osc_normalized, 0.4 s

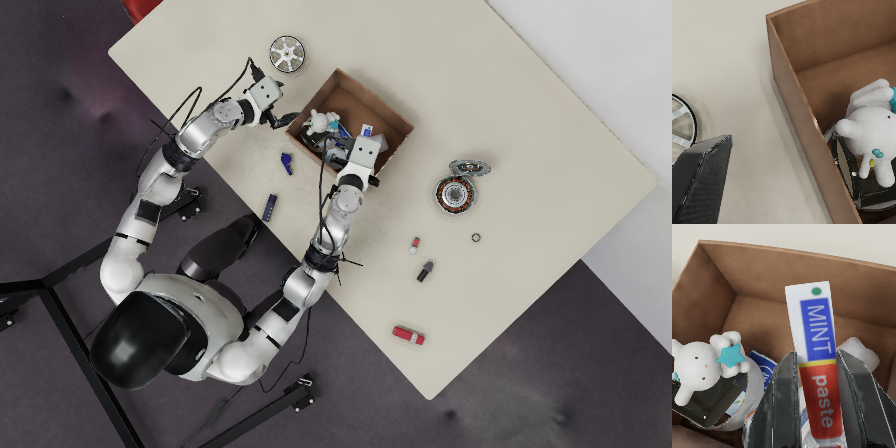R 495 -67 191, 80 31 -51, 31 -95 -9, 17. L 480 118 177, 73 -33 -60, -41 -91 0, 67. Camera 295 -150 1186, 4 3 -100, 60 -80 0

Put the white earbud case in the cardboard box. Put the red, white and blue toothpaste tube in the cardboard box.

[0.040, 0.117, -0.069, 0.008, -0.013, -0.074, 1.00, -0.100, 0.221, -0.148, 0.024, 0.049, -0.100, -0.63]
